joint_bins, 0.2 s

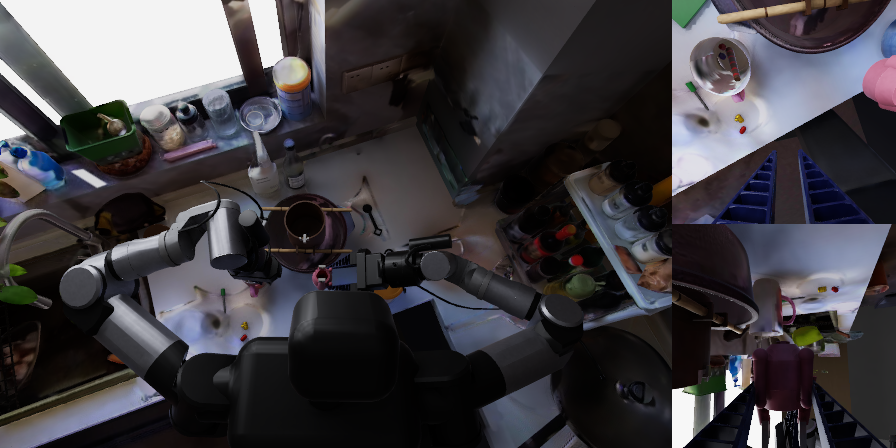R joints -43 -75 56 -123 -130 31 16, 266 -9 202, 0 87 -49, -100 0 0, 49. L joints -74 74 -44 -128 108 94 20, 244 152 252, -8 -14 -99, -11 -98 15, 22. Camera 31 -7 1263, 34 -1 -94, 0 -100 2

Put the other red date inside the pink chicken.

127 122 121 124 124 131 132 54 137 135 113 114 121 123 149 54
